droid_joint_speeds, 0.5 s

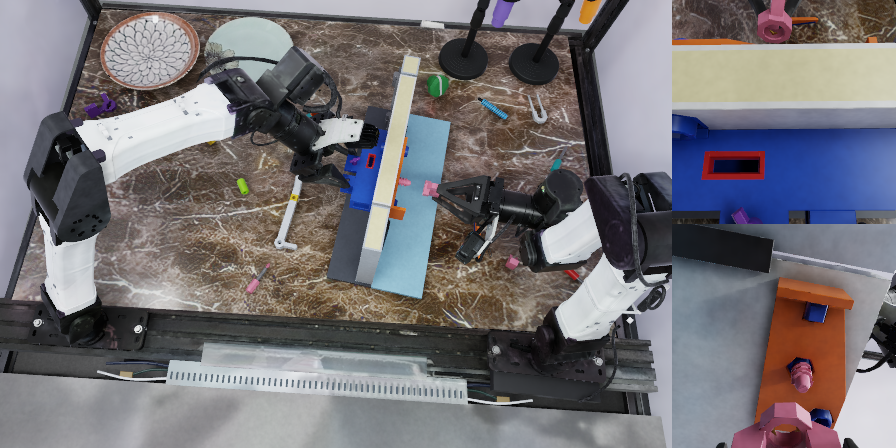R joints 12 102 15 85 -71 -104, 246 -200 135, 17 99 -2, -19 5 98, 47. L joints -48 116 99 -41 32 40, 268 -32 164, -10 -70 -71, -99 15 0, 59. Camera -156 -26 926, 39 1 -92, 6 -100 2

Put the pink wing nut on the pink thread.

[0.10, 0.01, 0.04, -0.04, 0.07, -0.01, 0.62, 0.00, 0.00, 0.00, 0.00, 0.00, 0.00, 0.49]
